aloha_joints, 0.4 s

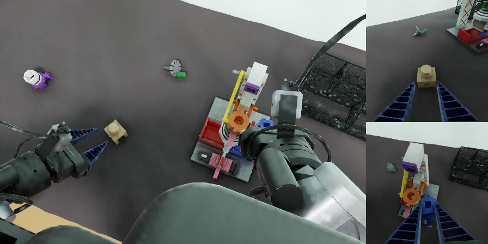R joints -39 -30 40 -139 -17 103 -40, 376 -52 231, 65 22 -73, 30 -95 -2, 26. L joints 28 61 -26 -103 33 -21 86, 273 297 64, 81 -41 -43, -45 -89 0, 41. Camera 114 21 892, 30 12 -95, 36 -93 0
[0.482, 1.062, -0.446, -1.797, 0.575, -0.362, 1.499, 0.40, -0.674, -0.522, 0.696, -2.418, -0.295, 1.801, -0.696, 0.25]

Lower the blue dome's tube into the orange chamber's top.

[0.482, 1.062, -0.446, -1.797, 0.575, -0.362, 1.499, 0.39, -0.620, -0.581, 0.827, -2.406, -0.135, 1.444, -0.732, 0.15]
